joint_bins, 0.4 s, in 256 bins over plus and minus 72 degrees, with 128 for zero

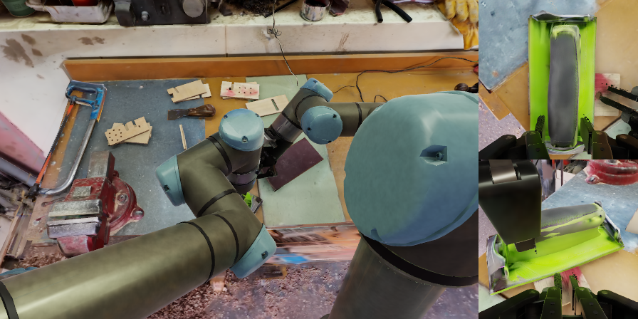R joints 87 -64 111 -107 -55 45, 441 -44 22, -38 60 -71, 85 53 0, 11. L joints 33 -79 120 -131 -91 70, 364 -23 56, 0 0 -100, 80 -60 0, 44. Camera 100 4 742, 48 -5 -87, -6 -100 2

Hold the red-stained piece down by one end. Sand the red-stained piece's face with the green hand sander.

128 128 128 127 128 128 34 128 128 128 128 128 128 9
